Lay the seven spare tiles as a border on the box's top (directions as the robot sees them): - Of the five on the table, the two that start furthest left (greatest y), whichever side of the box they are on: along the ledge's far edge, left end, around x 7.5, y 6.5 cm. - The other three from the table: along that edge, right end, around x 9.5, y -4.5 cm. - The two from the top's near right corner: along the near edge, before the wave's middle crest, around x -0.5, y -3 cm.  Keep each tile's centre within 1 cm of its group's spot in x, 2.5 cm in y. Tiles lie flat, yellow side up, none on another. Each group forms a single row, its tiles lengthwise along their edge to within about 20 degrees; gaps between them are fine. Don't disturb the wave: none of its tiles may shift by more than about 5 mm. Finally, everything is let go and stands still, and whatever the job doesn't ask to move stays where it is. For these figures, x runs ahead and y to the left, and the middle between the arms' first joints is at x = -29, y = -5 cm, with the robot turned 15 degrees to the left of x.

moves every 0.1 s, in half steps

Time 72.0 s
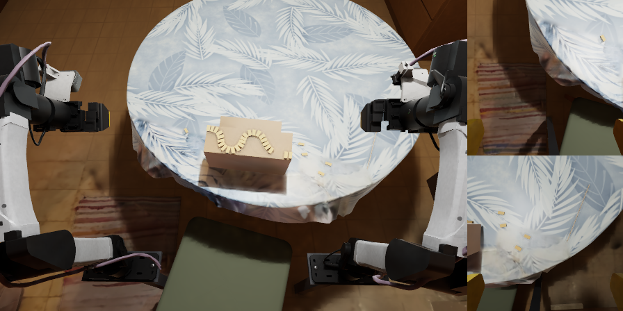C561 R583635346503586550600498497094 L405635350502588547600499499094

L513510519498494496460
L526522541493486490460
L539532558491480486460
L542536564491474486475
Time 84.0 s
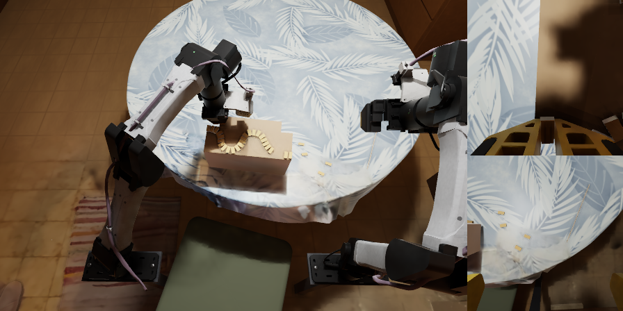C561 R583635346503586550600498497094 L486669376509598515493515401007

L524464497509518487500
L524462499509512487500
L522462499507510486500
L520462497507508486500
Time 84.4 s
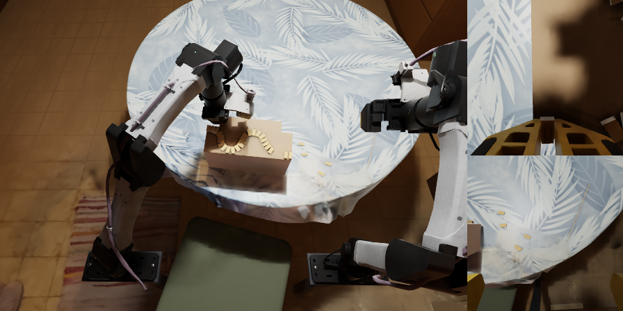C561 R583635346503586550600498497094 L486669376510598514489516402007

L520462499507506486500
L520462499507506486500
L518462499509504487500
L512466499507504490500
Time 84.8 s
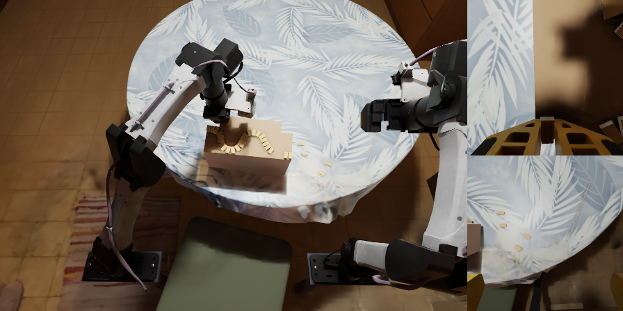C561 R583635346503586550600498497094 L488668376513598515487516402007

L506470498506502494500
L500472500506500494500
L498478498
L496486498
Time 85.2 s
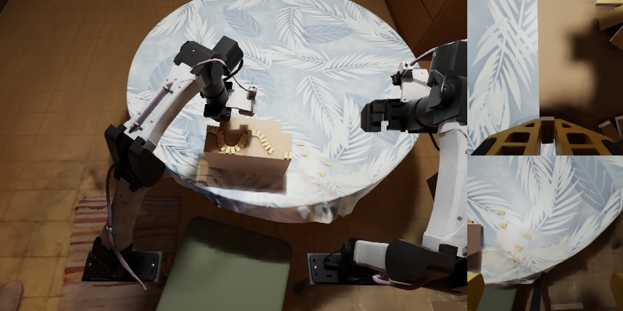C561 R583635346503586550600498497094 L489665376516597516487519403007

L496490498
L496498498
L496504500
L496508498
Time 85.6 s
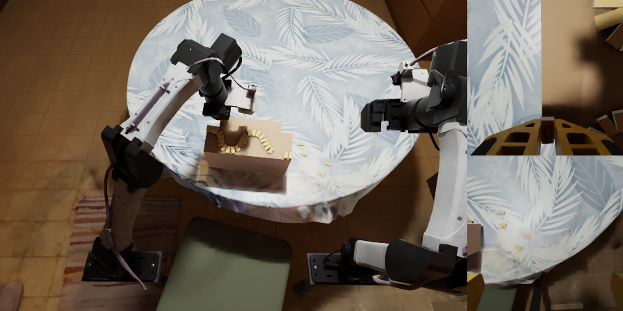C561 R583635346503586550600498497094 L489663376517597518487520403007

L496508500
L496508500
L498506500
hold
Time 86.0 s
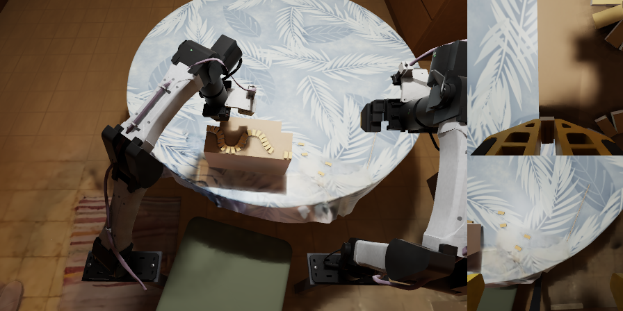C561 R583635346503586550600498497094 L489664375517597517487519403007

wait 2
L500508500498500502500
L502516500496502504500
L502518500496502504500
L502524502494502504500
L502528502494500506500
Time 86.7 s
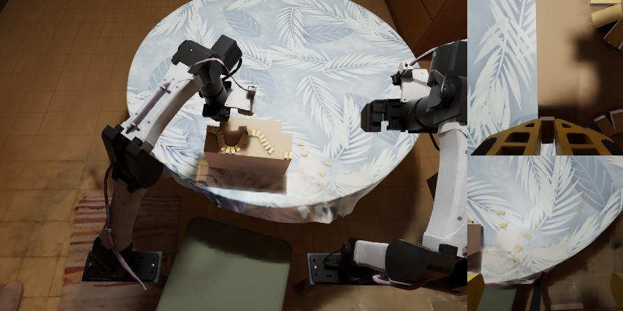C561 R583635346503586550600498497094 L489664375516597517487519403007

L504534504494500506500
L504540506492500506500
L504540504492502506500
L504538504492502506500
L504538504492500506500
L504536504494500506500
L504536504494500506500
L504536504494502506500
L504532504494502506500
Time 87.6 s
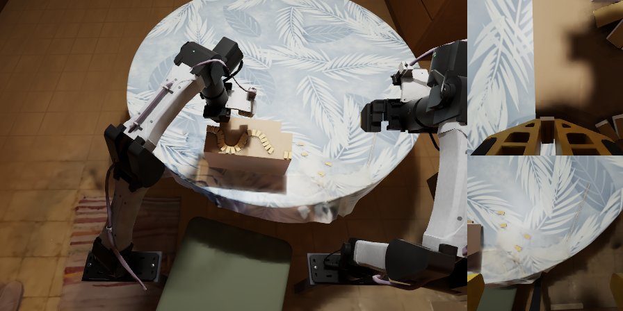C561 R583635346503586550600498497094 L489666375515598515487517402007

L502524502496500504500
L502506502
hold
hold
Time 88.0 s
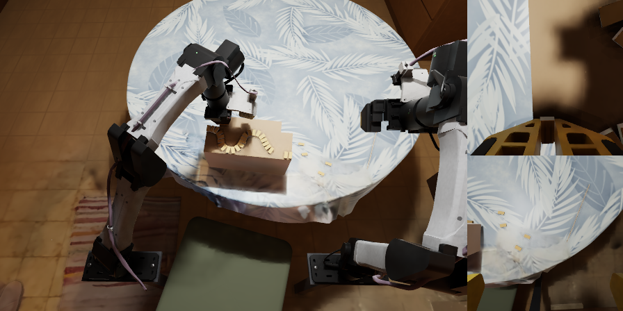C561 R583635346503586550600498497094 L489669375514598513487515402007

R499516512496492496460 L502502502500500502510
R497532524494484492460 L502502502500500502510
R496556538489472489460 L500480500506500498512
R492570543485462485475 L496456498510500493506
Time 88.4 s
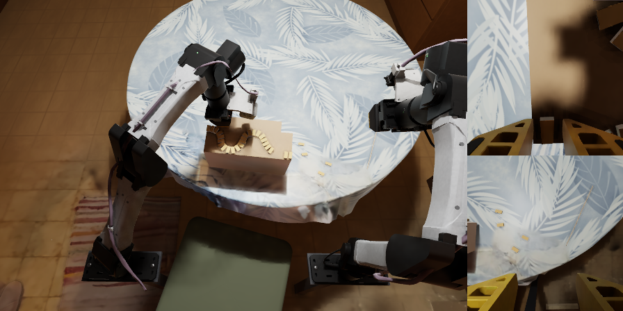C561 R583639349502588548600497502043 L489669375514598513486515402020

R492558533487466487487 L494452496510500493500
R490560529489464485500 L492434492514500491500
R488562531491460484500 L489414489517500489500
R487556525491466486500 L487410489517500487500
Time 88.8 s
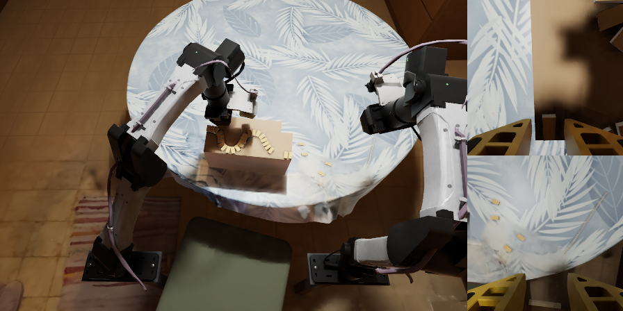C561 R582649355499590543598492519030 L489668375514598514486516402022

R487564523487464487500 L465398490517490485500
R485568525489460485500 L445396491517482485500
R487558521491464486500 L446410493513480487500
R487562515489464487500 L432416498511472485540
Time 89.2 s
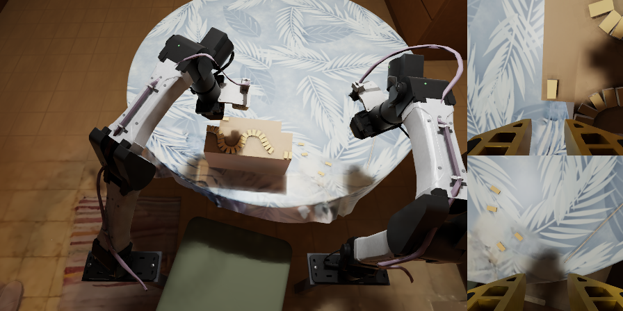C561 R580661359497593536592488538030 L484657374518596521493523403033

R485564515489462487500 L422426497507466486540
R485562513489464487500 L422432495507468488540
R483570509487462487500 L419428491507464486532
R482574507489460487500 L417428487507462484519
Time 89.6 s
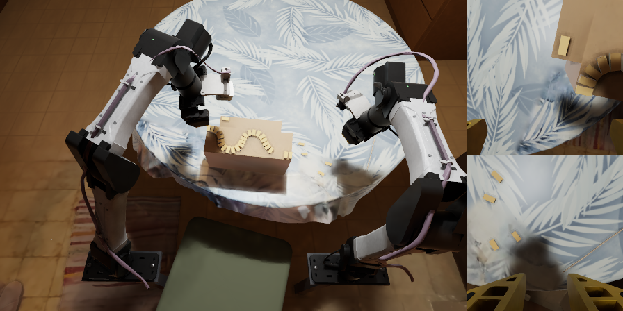C561 R578670361497595531585486551030 L474652375518596524507523403089

R484564505491464488500 L427436484507466484505
R484570501489460489500 L425438482507464484500
R482574499489458489500 L422438477507462484500
R482562497489462491500 L437446478505468484500
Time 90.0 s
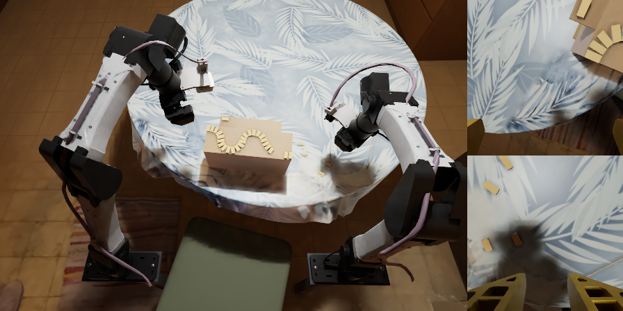C561 R575683362495597525572486568030 L461646374516595528528523407093

R481568491487460491500 L432446476507466484500
R480572493489456491500 L428450470507462482500
R483560491489464491500 L440456471505468484500
R481566485485460491500 L436452468507466484500
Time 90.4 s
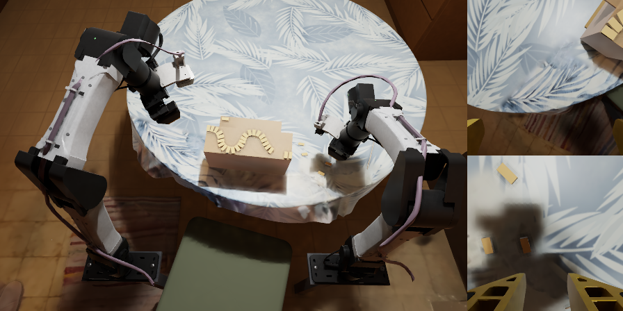C561 R573693360495598518558488581030 L450643372515594532545522413093

R481568487487456491500 L432456464507462482500
R483554487490464493500 L444462469505470486500
R491532488492476496500 L442460465507466484500
R496508498498486498500 L440464459505462484500
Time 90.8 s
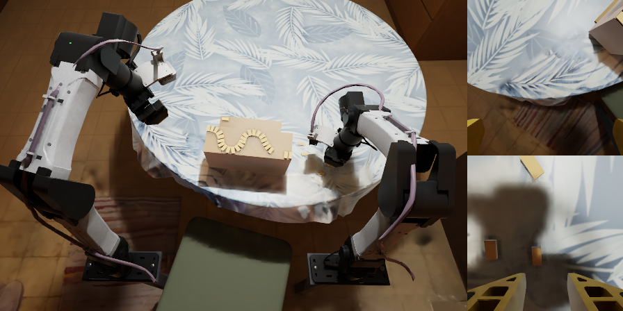C561 R571700359495599512546491589030 L441640369514593535560520422093

R498504502500492498500 L425466454505454482500
R498504502500494498500 L425464452509452481500
R498504502 L429468450509452479500
R498504502 L433472450507452480500
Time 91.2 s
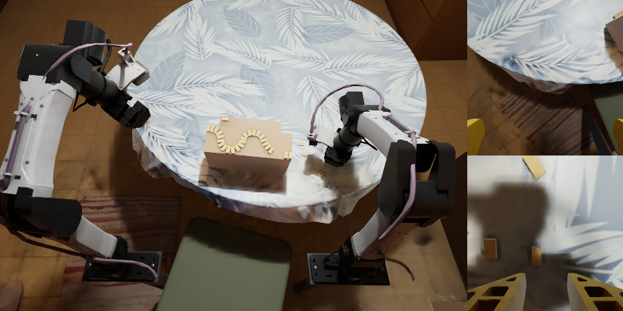C561 R571700359495599512544491589030 L430638364511592538576517437093

L437476452507452480500
L441480453507452480500
L443482455507452480500
L447482457509452481500
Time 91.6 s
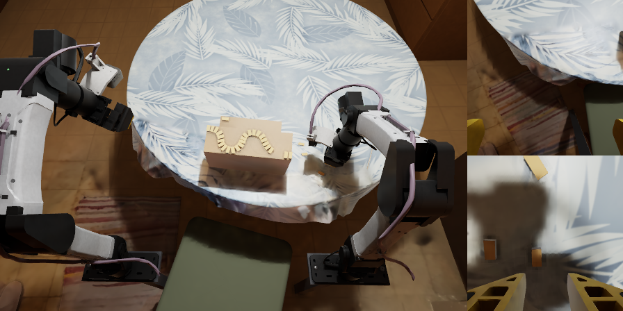C561 R571701359495599512543491590030 L418637358508591541590511459093

L466482466507466486500
L472484470507468486500
L472486472507470488500
L470488470507470488500
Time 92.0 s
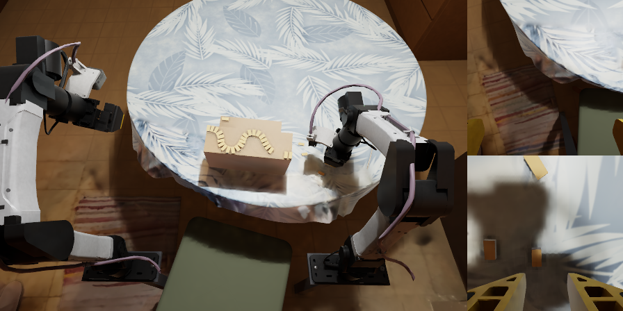C561 R571701359495599512543491590030 L411637355504590542597506478093

L480484475507478490500
L485484477508480492500
L487486479508482492500
L485486479508482492500
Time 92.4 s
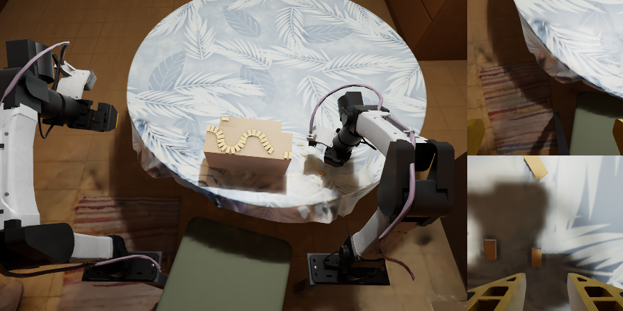C561 R571701359495599512542491590030 L408637353503590543599503488093

L483486479508482492500
L485486481508482492500
L485486481508482492500
L491484483508488494500
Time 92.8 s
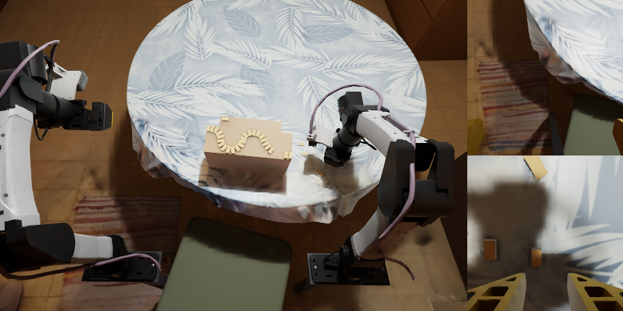C561 R571701359495599512542491590030 L405638352501590543600500496093

L497484484508492496500
L501484484508496498500
L503484484508496498500
L503484484508498498500
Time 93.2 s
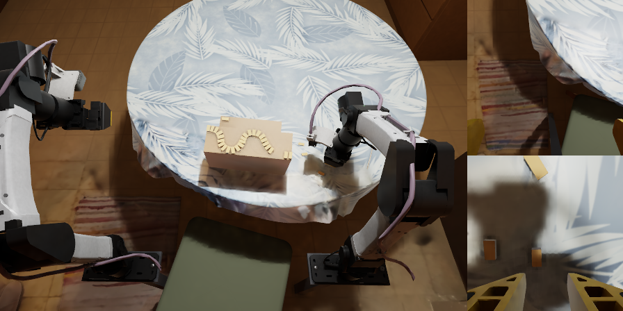C561 R571701359495599512542491590030 L405637352501590543600500497093

L503484484508498498500
L501486488508498498500
L500494494
hold
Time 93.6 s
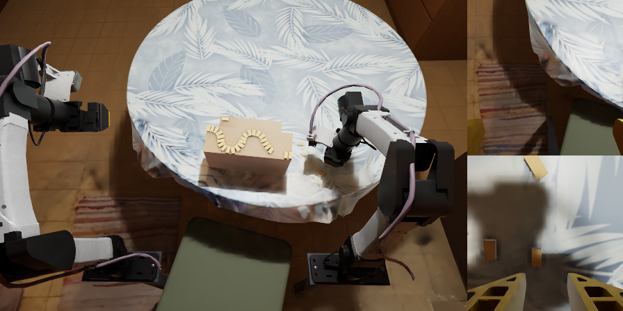C561 R571701359495599512542491590030 L405635350502588547600499498093

hold
hold
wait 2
R500516498496502500500
R500530498490504501500
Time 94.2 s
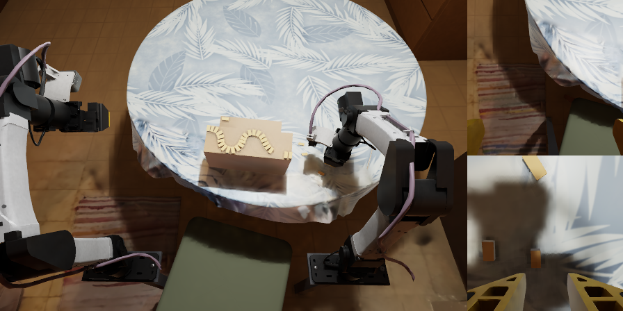C561 R571702359495599511543492590030 L405635350502588547600498499093

R500534496488506501500
R500528494488504501500
R500518496492504500500
R500514498
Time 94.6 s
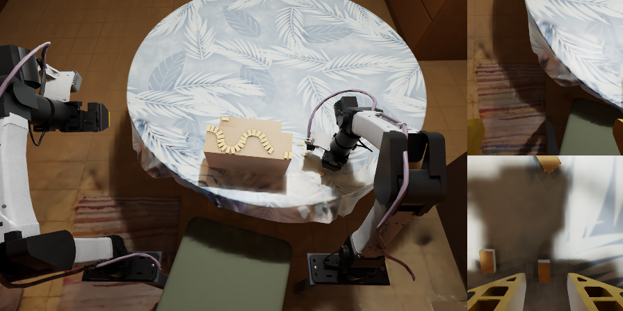C561 R570707357495600504544499590030 L405635350502588547600498499093

R500512498496502500500
R500512498494502500500
R500516494492502500500
R500516496494502500500
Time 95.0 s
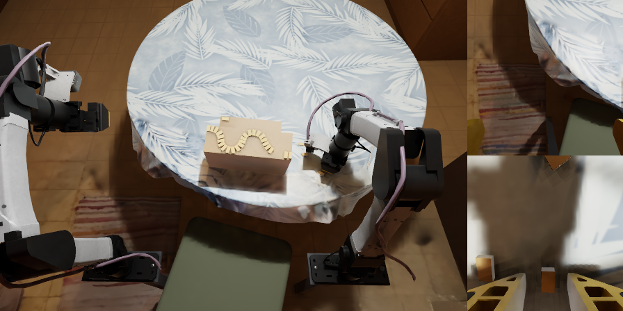C561 R570710357495600501544501590030 L405635350502588547600498499093

R500506498
R500506498
R500506498
R500506498
R500506498
R500506498
R500506498
R500506498
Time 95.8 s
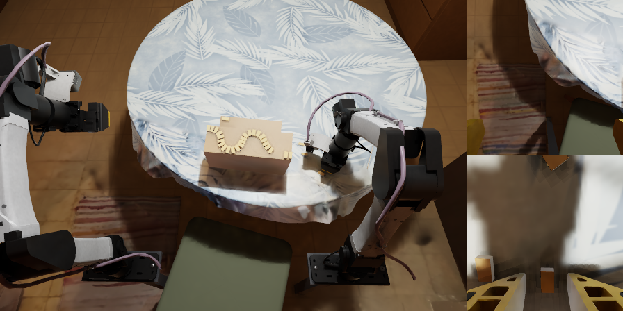C561 R570710357495600501544501590030 L405635350502588547600498499093

R500506498
R500506498496500500477
R500506496496500500477
R498506492496500500491
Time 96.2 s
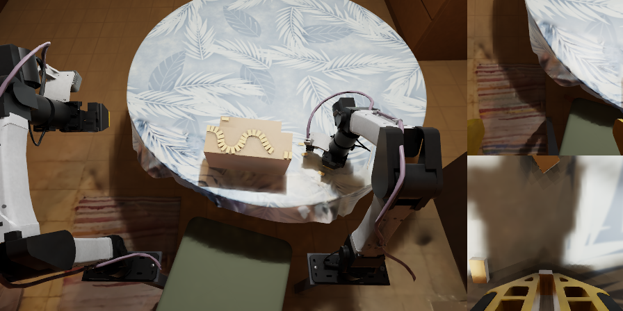C561 R571710358496600501545501590008 L405635350502588547600498499093

R497506490
R497506490
R497506490
R498480498506500502500
R498454508516500501500
R499432512524500501500
R499410518532500500500
R499390522536502500500
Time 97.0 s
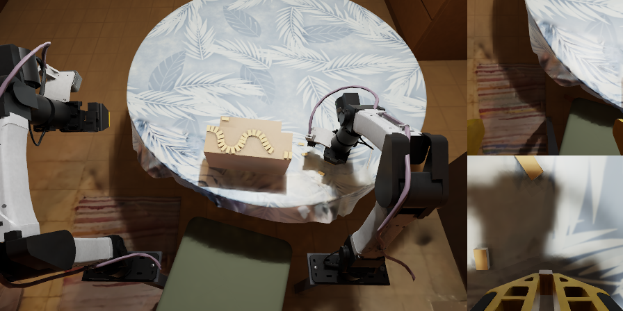C561 R571703360496599511545492589008 L405636350502588547600498499093

R501382522538504500500
R480372527536498500500
R456358537538494500500
R426358542534488500500
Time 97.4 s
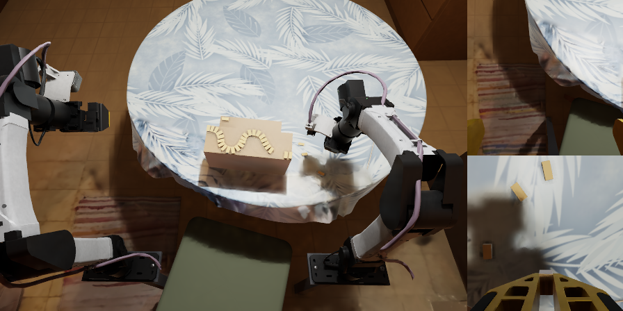C561 R566687364495597524542480589008 L405636350502588547600498499093

R412366537530486502500
R415390527522488503500
R425408518518490501500
R431422514514492501500
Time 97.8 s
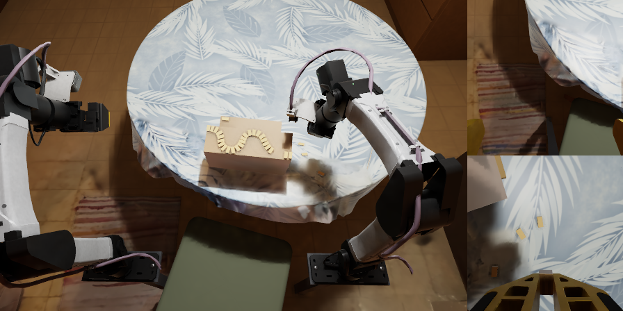C561 R550672368491594532533472590008 L405636350502588547600498499093

R455446513510496501500
R454456509506496500500
R444458505502494500500
R426450506504490500500
